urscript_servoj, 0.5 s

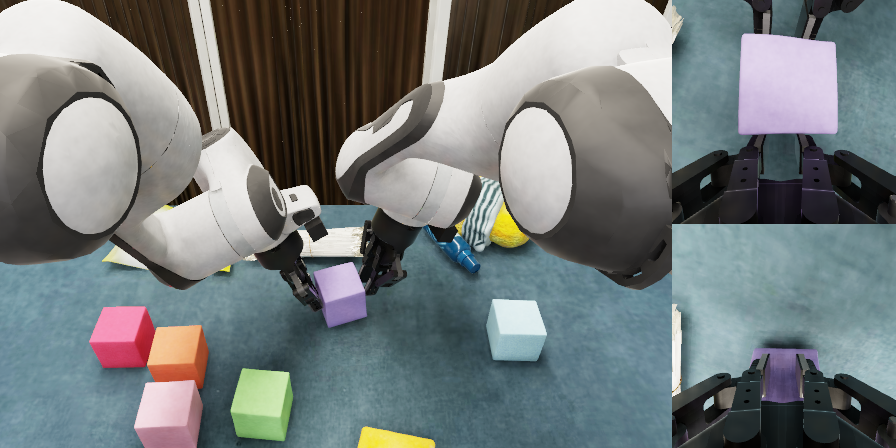R joints 7 36 7 -106 25 138 21, 610 -45 65, -7 34 -94, -95 -30 -3, 24. L joints -7 31 -8 -116 -33 147 40, 581 51 58, -1 -37 -93, -94 -30 13, 24. Camera -9 -11 733, 75 2 -66, 1 -100 -2
servoj([0.1307, 0.6217, 0.1167, -1.8417, 0.4367, 2.4131, 0.3626]) # right
rq_move(184) # right
servoj([-0.1231, 0.5393, -0.1425, -2.0209, -0.5721, 2.5703, 0.6971]) # left
rq_move(183) # left

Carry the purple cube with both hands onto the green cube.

servoj([0.1513, 0.4024, 0.1014, -1.8571, 0.3813, 2.1961, 0.4878]) # right
servoj([-0.1443, 0.2904, -0.1096, -2.0489, -0.4770, 2.3507, 0.5425]) # left
